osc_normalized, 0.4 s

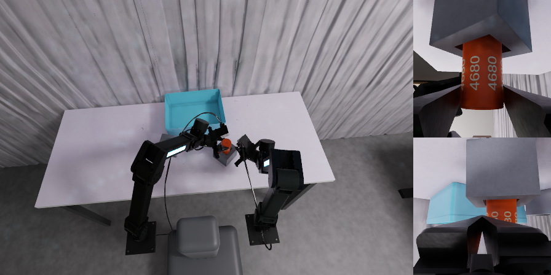R 357 -198 112, 66 55 -51, -64 77 1, 0. L 374 -142 132, 11 -81 -57, 99 14 -1, 46. Camera -150 -35 1072, 52 -2 -86, -7 -100 -2

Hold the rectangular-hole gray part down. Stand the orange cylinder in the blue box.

[0.000, 0.000, 0.000, 0.000, 0.000, 0.000, 0.99, 0.001, -0.003, 0.003, -0.006, -0.002, -0.003, -0.67]
